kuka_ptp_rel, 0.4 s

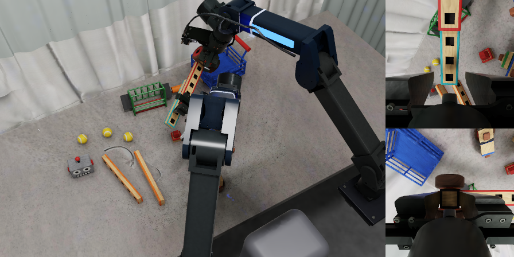R joints 14 144 136 -59 1 -26, 561 -123 204, 37 8 -93, -61 77 -17, 31. L joints -40 126 84 -24 -47 -165, 438 39 169, 67 37 -65, -43 -52 -74, 48. Camera -169 354 1037, 51 -29 -81, -51 -86 -1

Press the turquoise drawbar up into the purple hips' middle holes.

R: PTP_REL {A1 0.00, A2 -0.09, A3 -0.09, A4 0.01, A5 0.00, A6 0.00}
R: GRIP(0.0)
L: PTP_REL {A1 0.00, A2 -0.04, A3 0.00, A4 -0.08, A5 0.01, A6 0.00}
L: GRIP(47.5)
